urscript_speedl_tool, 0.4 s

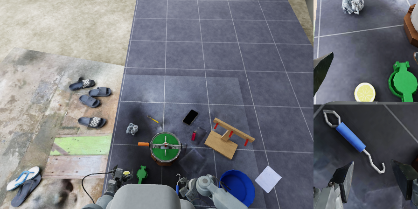R 149 1310 113, -31 94 11, -63 -29 72, 51. L -226 1227 220, 16 62 77, 98 0 -21, 101. Camera 1434, -1 87 49, 100 1 0

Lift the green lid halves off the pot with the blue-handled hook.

speedl(in_tool([0.044, -0.031, 0.050, 0.49, -0.05, -0.94]), a=5) # right
rq_move(129) # right
speedl(in_tool([0.000, 0.000, 0.000, 0.00, 0.00, 0.00]), a=5) # left
rq_move(0) # left
